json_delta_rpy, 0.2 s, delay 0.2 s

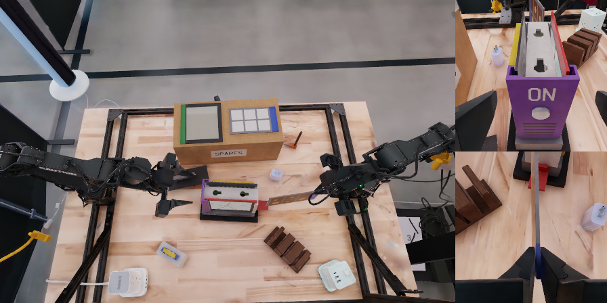R -45 -280 168, -7 56 -83, 99 12 0, 3. L -33 122 199, -7 -90 -43, -100 8 0, 79. Camera -291 9 1034, 41 -1 -91, -3 -100 -1

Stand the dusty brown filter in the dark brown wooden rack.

{"right": {"position": {"x": -9.8, "y": 2.3, "z": 5.1}, "rotation": {"roll": 0.4, "pitch": 0.1, "yaw": 4.0}, "grip": 0.00}}
